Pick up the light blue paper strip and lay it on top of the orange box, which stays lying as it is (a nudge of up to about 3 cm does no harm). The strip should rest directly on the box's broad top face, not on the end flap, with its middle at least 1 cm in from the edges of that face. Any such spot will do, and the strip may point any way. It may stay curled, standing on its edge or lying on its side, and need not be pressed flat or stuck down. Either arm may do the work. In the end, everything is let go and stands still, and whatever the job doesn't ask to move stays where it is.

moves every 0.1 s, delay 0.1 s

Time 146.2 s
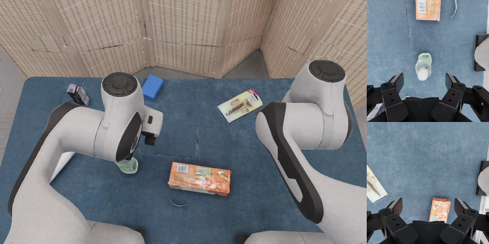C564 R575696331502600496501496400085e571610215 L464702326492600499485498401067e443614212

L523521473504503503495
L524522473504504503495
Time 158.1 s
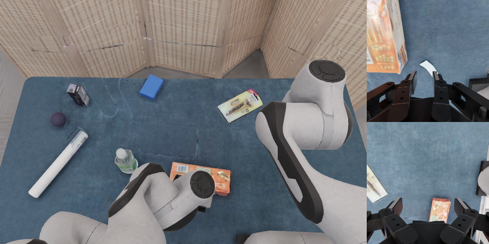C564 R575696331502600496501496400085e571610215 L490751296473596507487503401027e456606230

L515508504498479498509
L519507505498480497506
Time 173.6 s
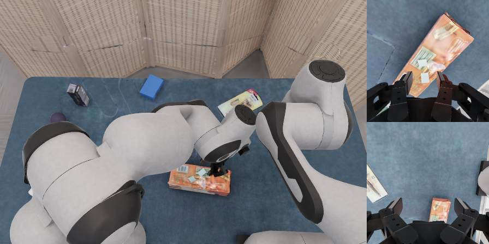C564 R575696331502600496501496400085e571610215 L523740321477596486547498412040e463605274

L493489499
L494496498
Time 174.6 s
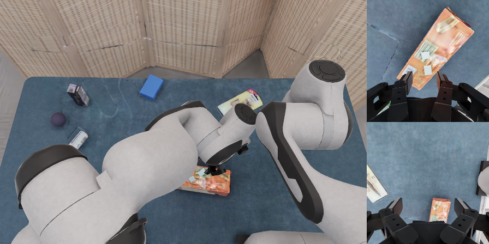C564 R575696331502600496501496400085e571610215 L521736321476596488545500411040e464604264

L502501501
L502501501
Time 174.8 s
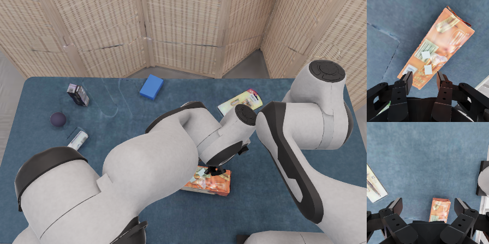C564 R575696331502600496501496400085e571610215 L521735321475596488545501411040e464604263

L502501501
L502501500
L502501500
L502501500
L501501500
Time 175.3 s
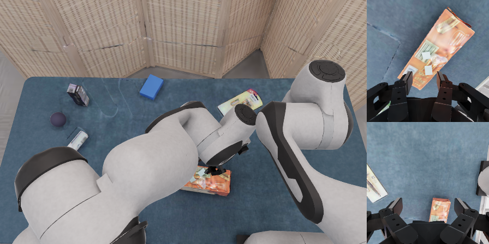C564 R575696331502600496501496400085e571610215 L521735321476596489545501411040e464604263

hold
hold
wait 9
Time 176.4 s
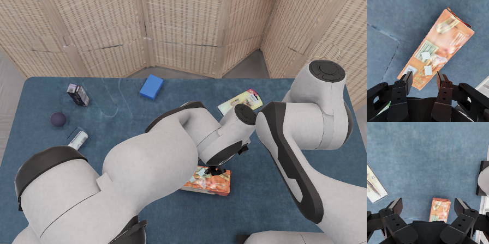C564 R575696331502600496501496400085e571610215 L521736321476596488545500411040e464604264

hold
hold
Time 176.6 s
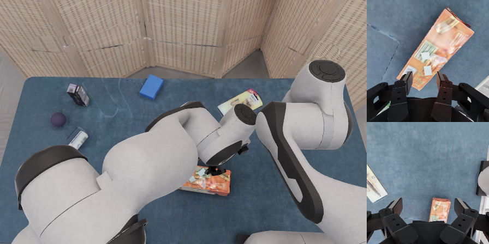C564 R575696331502600496501496400085e571610215 L521736321476596488545500411040e464604264

hold
hold
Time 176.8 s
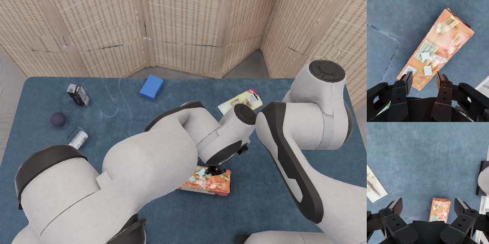C564 R575696331502600496501496400085e571610215 L521736321476596488545500411040e464604264

hold
hold
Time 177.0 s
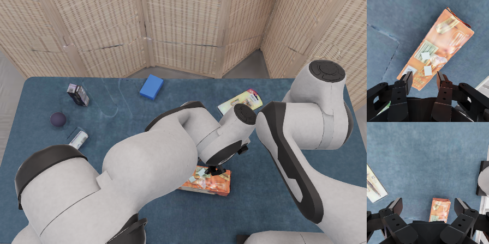C564 R575696331502600496501496400085e571610215 L521736321476596488545500411040e464604264

done
